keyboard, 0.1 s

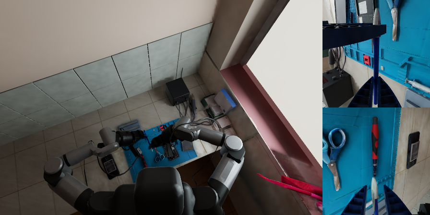R -72 1156 225, -59 77 -25, -71 -64 -30, 25. L -111 1147 291, 59 77 25, -71 64 -29, 6. Camera 1254, -1 92 39, 100 1 0

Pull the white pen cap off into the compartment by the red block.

R> x25 L> x6
